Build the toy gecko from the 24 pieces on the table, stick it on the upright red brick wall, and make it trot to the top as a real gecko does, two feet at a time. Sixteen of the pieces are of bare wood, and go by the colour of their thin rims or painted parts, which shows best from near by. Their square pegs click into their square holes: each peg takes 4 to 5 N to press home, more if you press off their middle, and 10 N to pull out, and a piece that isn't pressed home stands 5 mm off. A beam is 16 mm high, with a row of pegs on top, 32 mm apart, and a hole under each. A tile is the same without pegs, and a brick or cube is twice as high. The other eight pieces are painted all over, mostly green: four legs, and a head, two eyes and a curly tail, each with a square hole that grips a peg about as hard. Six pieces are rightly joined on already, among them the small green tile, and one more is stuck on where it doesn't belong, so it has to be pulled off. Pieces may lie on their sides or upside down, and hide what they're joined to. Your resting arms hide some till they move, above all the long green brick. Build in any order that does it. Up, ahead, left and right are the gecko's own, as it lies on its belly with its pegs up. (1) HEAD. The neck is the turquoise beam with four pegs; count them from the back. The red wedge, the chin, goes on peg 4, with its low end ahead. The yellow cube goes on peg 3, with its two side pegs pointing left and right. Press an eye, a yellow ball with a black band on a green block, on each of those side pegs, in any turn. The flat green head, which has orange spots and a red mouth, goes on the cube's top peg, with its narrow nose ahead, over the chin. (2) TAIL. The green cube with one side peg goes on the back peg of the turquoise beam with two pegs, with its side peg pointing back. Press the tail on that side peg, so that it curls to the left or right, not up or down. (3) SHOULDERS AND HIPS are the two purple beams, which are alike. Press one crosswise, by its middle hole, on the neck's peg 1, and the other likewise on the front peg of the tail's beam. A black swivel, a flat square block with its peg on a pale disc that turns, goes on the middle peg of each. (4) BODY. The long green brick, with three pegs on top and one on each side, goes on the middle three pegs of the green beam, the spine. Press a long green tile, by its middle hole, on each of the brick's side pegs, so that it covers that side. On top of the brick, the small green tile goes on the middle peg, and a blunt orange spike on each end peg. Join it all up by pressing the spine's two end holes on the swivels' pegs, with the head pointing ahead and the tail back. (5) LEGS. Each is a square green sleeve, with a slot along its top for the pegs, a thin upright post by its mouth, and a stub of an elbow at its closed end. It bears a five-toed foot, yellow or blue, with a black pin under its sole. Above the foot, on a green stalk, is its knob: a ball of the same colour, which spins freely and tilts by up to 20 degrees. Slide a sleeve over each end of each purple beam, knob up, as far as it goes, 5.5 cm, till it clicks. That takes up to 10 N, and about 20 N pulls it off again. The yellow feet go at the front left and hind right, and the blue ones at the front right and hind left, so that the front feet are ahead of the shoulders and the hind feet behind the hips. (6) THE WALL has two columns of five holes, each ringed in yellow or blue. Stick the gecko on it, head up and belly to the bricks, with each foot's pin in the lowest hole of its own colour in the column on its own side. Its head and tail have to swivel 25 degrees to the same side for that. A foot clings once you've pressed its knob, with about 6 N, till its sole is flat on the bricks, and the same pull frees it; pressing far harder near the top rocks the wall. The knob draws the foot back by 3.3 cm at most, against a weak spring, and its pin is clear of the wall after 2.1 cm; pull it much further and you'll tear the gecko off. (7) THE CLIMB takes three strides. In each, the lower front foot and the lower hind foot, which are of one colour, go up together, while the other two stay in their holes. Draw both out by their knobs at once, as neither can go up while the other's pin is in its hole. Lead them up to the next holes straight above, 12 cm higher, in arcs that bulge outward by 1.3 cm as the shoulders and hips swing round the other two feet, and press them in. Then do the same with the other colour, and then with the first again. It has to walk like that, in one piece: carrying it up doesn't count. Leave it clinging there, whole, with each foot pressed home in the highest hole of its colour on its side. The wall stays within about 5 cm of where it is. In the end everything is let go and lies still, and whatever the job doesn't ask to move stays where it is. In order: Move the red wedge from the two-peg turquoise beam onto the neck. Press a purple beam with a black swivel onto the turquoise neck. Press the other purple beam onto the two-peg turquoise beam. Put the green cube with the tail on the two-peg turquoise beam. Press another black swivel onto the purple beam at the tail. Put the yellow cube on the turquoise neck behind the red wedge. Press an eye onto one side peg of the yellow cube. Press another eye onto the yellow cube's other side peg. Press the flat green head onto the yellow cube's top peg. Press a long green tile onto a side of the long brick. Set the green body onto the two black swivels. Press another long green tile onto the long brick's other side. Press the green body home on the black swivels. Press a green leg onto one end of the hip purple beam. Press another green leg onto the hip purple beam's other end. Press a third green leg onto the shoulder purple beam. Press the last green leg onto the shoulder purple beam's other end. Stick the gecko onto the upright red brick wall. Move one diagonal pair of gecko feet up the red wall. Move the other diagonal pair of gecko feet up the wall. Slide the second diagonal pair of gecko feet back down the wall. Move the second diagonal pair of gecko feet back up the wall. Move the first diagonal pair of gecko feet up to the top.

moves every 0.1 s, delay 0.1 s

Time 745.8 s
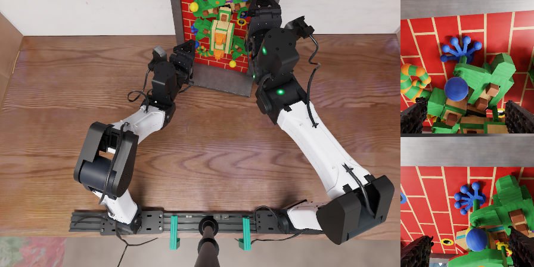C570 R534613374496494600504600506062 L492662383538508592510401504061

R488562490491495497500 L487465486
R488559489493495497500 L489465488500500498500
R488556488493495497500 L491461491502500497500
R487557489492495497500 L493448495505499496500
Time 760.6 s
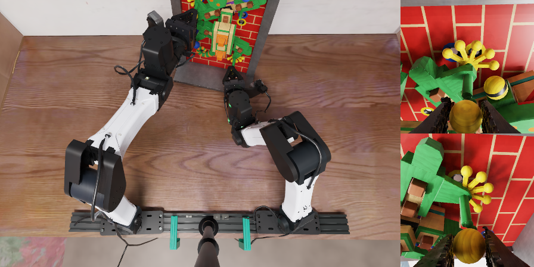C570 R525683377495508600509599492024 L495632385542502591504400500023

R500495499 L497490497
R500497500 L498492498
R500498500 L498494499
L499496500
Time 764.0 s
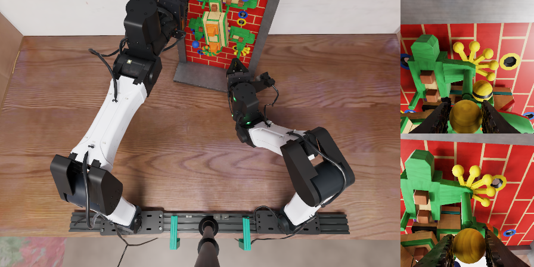C570 R527667374496509600509599492023 L491610384541504591504400502023

R495466508 L507466504504500499490
R494470508 L509472506504500499490
R493476507 L509478506503500499490
R493478507 L508481506503499499490
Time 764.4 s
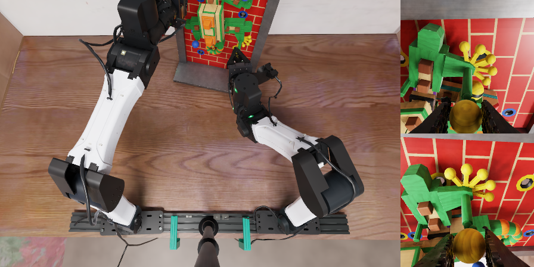C570 R527658376496508600509599492023 L492603384542503591504400501023

R494482507 L507484505503499499490
R494484506 L506486505504499499490
R495489505 L505489505503499499490
R495491504 L505491506503499499490
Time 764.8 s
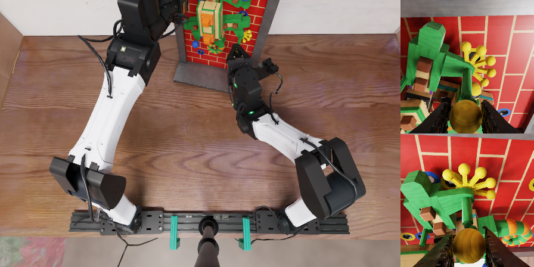C570 R526655377496508600509599492023 L492601384541503591504400501023

R496491503 L504491506503499499490
R496491503 L504491505503500499490
R496491504 L504491505503500499490
R496491504 L504491505503500499490
R496491504 L505491505503500499490
R496491504 L505491505503500499490
R496492504 L504492503
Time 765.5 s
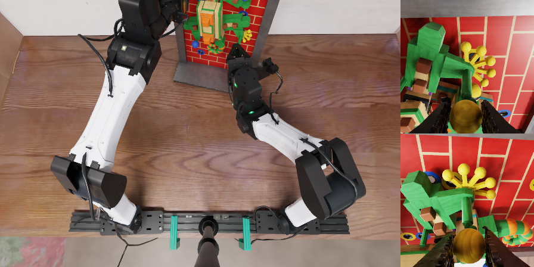C570 R526655377496508600509599492023 L493601385541502591504400501023

R496493503 L503492503
R497496502 L503494503
R497498502 L503495503
R497498502 L502495504
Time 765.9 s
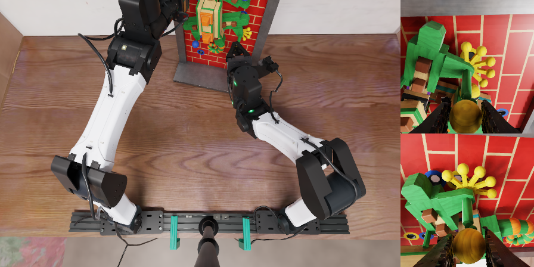C570 R526653377495507600509599493023 L493600385541502591504400500023

R498498502 L502495504
R498498502 L503495504
R497498502 L503495503
R497498502 L502495503
R498498502 L503496503
R498498502 L503496503
R497498502 L502496503
R498498502 L502496503
R495495502501498501490 L504494504
R493492502503497502490 L505492504503501499490
R492491502503496502490 L506491505504501499490
R492491502503496502490 L506492505503502499490
R495496503502497501490 L506493506503502499490
R498498505501498501490 L506493506503501499490
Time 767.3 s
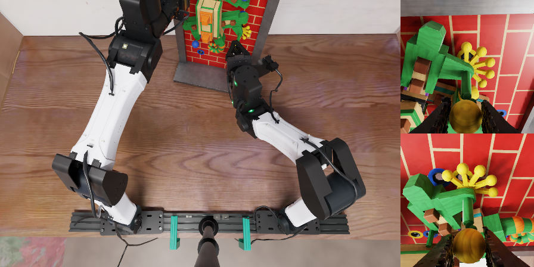C570 R525652377494506600508600495023 L493599386541500591503400499023

R499499506 L506494506
R500499508 L505494507
R500500510 L505495508
R501502511500500500490 L505497509
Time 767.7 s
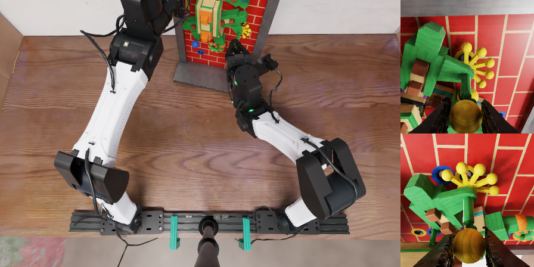C570 R524650377493504600507600496023 L494598387541499591503400498023

R503505512 L505499508500501500490
R505509513498502499490 L505501507
R505509512 L505501507
R505510510 L505501507
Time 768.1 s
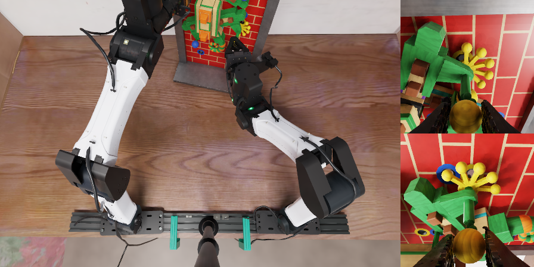C570 R524650378492504600507600497023 L494598387542500591503400498023

R504509509 L506502507
R504510509 L506502507
R504509508 L506501506
R504509508 L506502507
R504510508 L506502507
R504509508 L506502507
R504510508 L506502507
R504509508 L506502507
R504509508 L505501506
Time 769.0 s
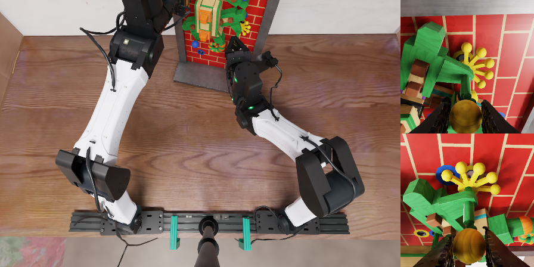C570 R524650379493504600507600496023 L494598388542500591503400498023

R504508508 L504500504
R504507508 L503500502
R504507508 L503499501
R503507506 L502499501
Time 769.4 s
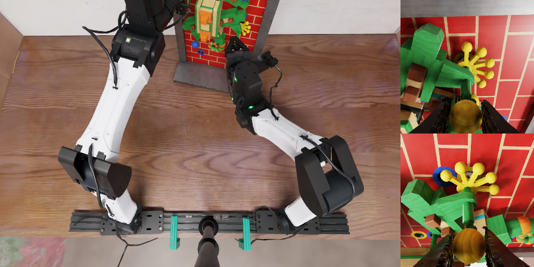C570 R524651380493505600507600496023 L495598389542500591503400498023

R502505504 L502498500
R501505503 L502498500
R501505503 L502498500
R501505503 L501498500
R501505503 L501498500
R501505503 L502498500
R500504502 L502498500
R500504501 L502498500
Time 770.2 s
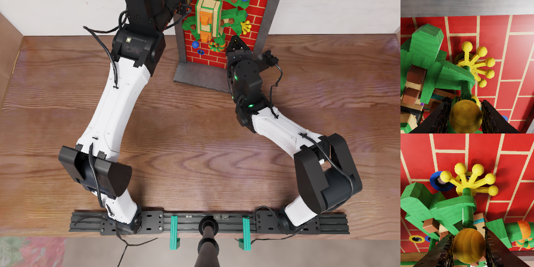C570 R525651381494505600507600496023 L495599389542500591503400498023

R499503500 L502498500
R499503500 L501498499
R499503500 L501498500
R499503500 L501498500
R499503500 L501498500
R499503500 L500498500
R500502500 L500498500
R500502500 L500498500
L500498500
L500498500
L500497499
L500504505500499500490
L500510511499498501490
L500515516498497501490
L500519519497497501490
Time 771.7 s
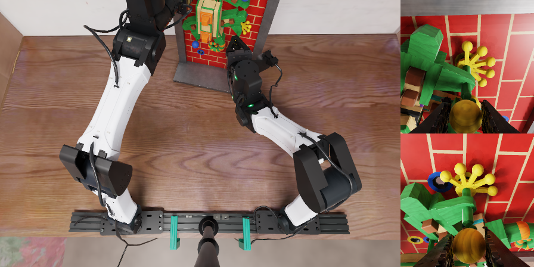C570 R525652381494505600508600495023 L496599391542499591503400498023

R506500504500502500490 L498522516495497502490
R512499508501503500490 L498525517495496502490
R516498512501505500490 L498525516495497502490
R520497514501506500490 L498525516496497502490
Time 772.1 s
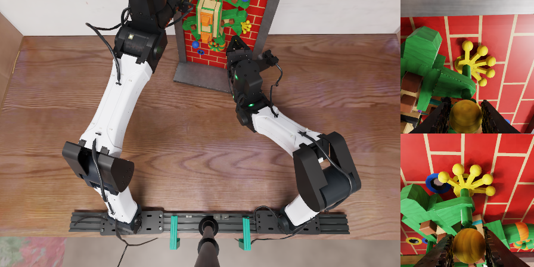C570 R525652382494505600508600495023 L496599391542500591503400498023

R523497513501508500490 L500517511497498501490
R522498509501508500490 L501510506498499501490
R523498508501509500490 L502504503500500500490
R523499508501509500490 L502499499
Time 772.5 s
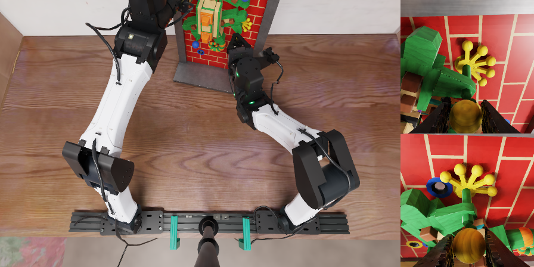C570 R526651383493504600508600496023 L496599391542500591503400498023

R523499508500509500490 L502499499
R518499507500507500490
R514499506500505500490
R511500505500504500490
R510500504500504500490
R507500503500503500490
R504500502499502500490
R502501502499501500490
R500501501499500500490
hold
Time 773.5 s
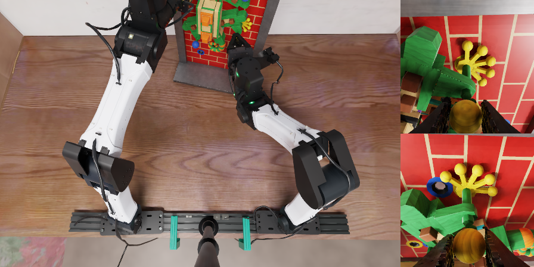C570 R526651383493504600508600496023 L496599391542500591503400499023

hold
hold
hold
R500500501499500500540 L500499500501501500540
R500500501499500500540 L500499500501501500540
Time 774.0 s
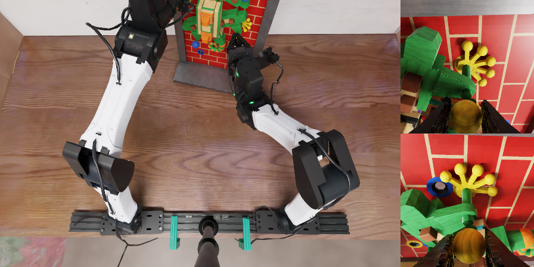C570 R526652383493505600508600496031 L496598391542499591503400497031

R500499501500500501522 L500506501499501501522
L500517503495501501500
L500517503495501501500
L500517503495500501500
R500498491 L496517494495500501500
R500498482 L492517486495501501500
R504493469501500501500 L485526477494500502500
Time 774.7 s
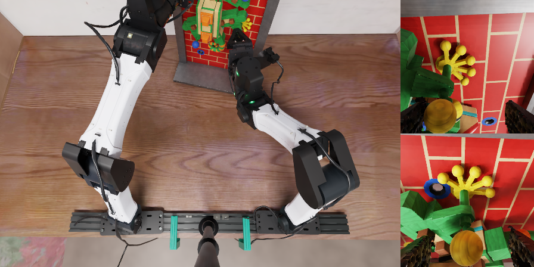C570 R526652383494506600508600495062 L496594390542494591501400493061

R510486458503500501500 L480534470492500503500
R509469461506499502500 L482548476491500504500
R507460469506499501500 L485563487490500505500
R504466476504499500500 L491573498488500505500
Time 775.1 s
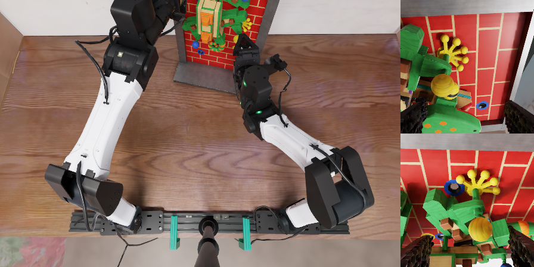C570 R530644374494502600507600499062 L490595380540491591501401489061

R502466482504499499500 L495582502486501506500
R500461485505498499500 L496581499486501505500
R499457488506498500500 L495572496488501505500
R497449490508498501500 L495569494489500505500
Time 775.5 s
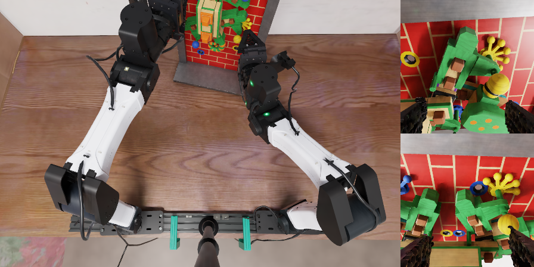C570 R531638371494501600508600499062 L490610380540497592504400494061

R497447492508498501500 L495570494489500505500
R497453494507498500500 L495570495489500504500
R495458496507497500500 L496574496488500504500
R494463497506497500500 L496576496488500505500
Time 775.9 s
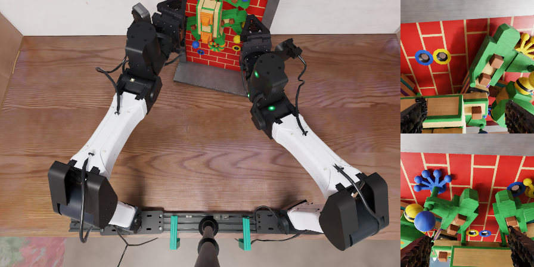C570 R531624371493495600507600506062 L489622380540498592506400495061

R494469498505498500500 L497575496487499505500
R493477502504498500500 L498579497487499505500
R492485505503498499500 L498584498487499505500
R492494505 L498578499486499505500
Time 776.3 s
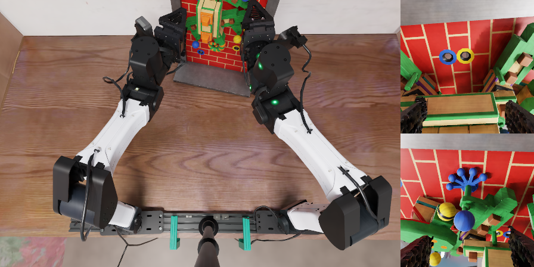C570 R530615372492490599506599511062 L488630379539498592506400495061

R491498504 L500579499484500506500
R493497501 L501577498485500506500
R495497500 L503580498486500506500
R496498498 L503576497485500505500
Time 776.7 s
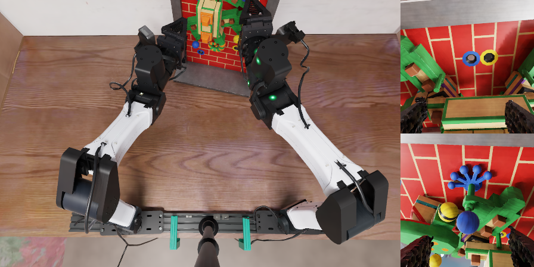C570 R529615374491490599506599511062 L488639380538500592508400497061

R495499498 L502574496485500505500
R495499498 L500561494487500504500
R495499498 L501562495487500505500
R495499498 L503565495486501505500
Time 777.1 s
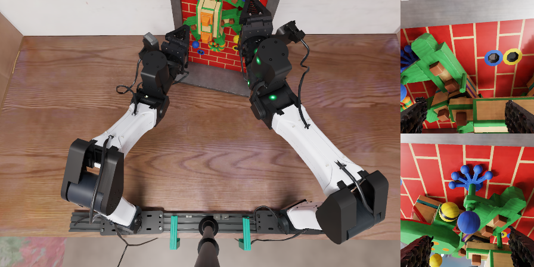C570 R529614374491489599506599511062 L489647382537502593509400499061

R496499498 L503567495486501505500
R497499499 L502566494486501505500
R498499499 L501560493486500505500
R498499499 L501557493487500505500
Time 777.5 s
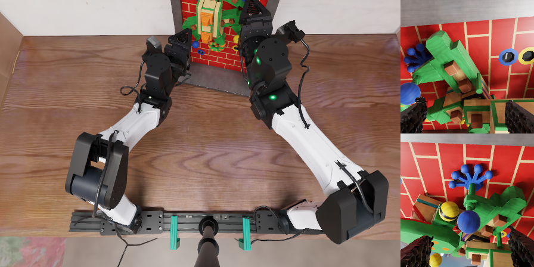C570 R529614374491489599507599511062 L491652383537504593510400500061

R498498499 L502555494487500505500
R499499499 L503557495487500505500
R499499499 L503555496487501505500
L502551496488501504500
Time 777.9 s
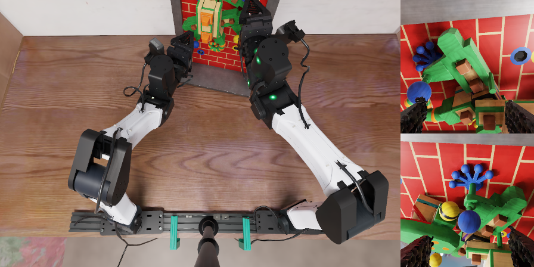C570 R529614374491489599507599511062 L492656383537507593511401503061

L501545494489501504500
L500540493490501503500
L500538493490501503500
L500539493490501503500
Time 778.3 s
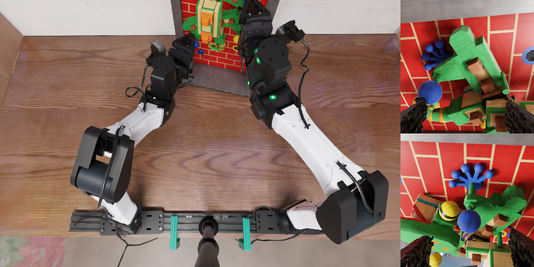C570 R528614374491489599507599511062 L492657384537508593512401504061

L500539493490501503500
L500539493490501503500
L500539493490501503500
L500539493490501503500
L499537493490500503500
L499529494492500502500
L499516496495500501500
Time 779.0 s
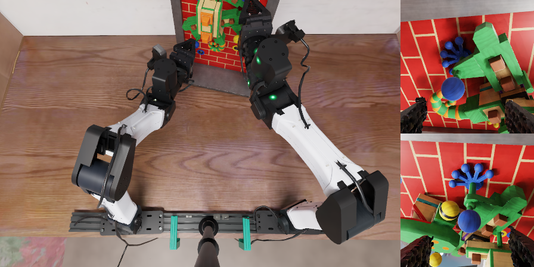C570 R528614374491489599507599511062 L492664383537513592514401509061

L499510497
L499509497
L499508497
L499509497
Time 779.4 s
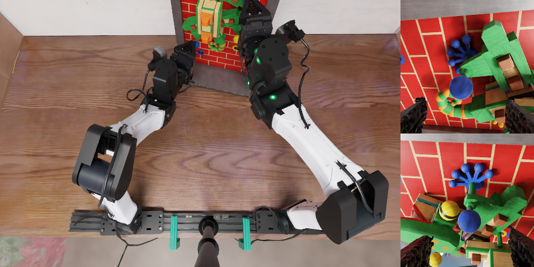C570 R528614374491489599507599511062 L493665383537515592514402510061

L499508497
L499508497
L499508497
L499508497
L499508497
L498507497
L499505498
L499503498
L499503499
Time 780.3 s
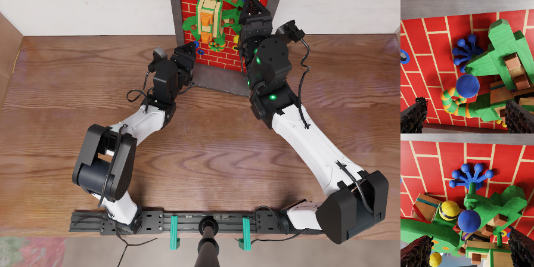C570 R528614374491489599507599511062 L493666382537516592515402512061

L499503499
L499502499
L499503499
L499503499
L499502499
L499502499
L499502499
L499502499
R499499507500500500494 L502502506499500500493
R498499513500500500494 L504502512500500500493
R498498515 L505500513
R498502518 L506492515
R499505519 L506485516503500498500
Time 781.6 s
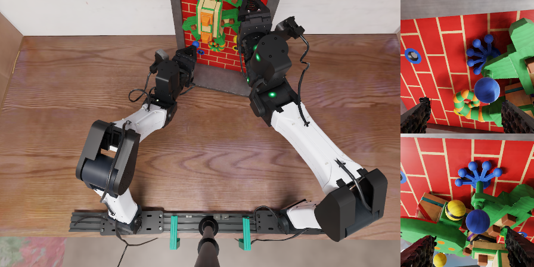C570 R527612375490488599507599513057 L493671384537520591516402515056

R499505519 L507484516503500498500
R500504518 L506487515503500498500
R502504515 L505488512503500498500
R504505516 L505489512
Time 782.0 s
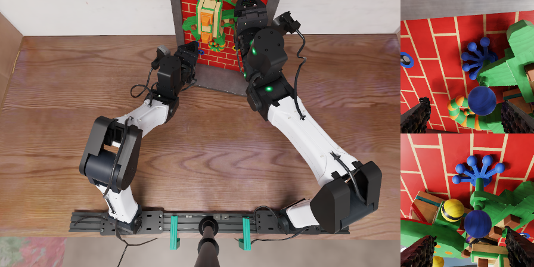C570 R525612378489488599507599512057 L494670387537519591516402515056

R505504517 L505488512503500499500
R505505517 L505488512503500499500
R504506514 L504488510
R504506512 L503488508
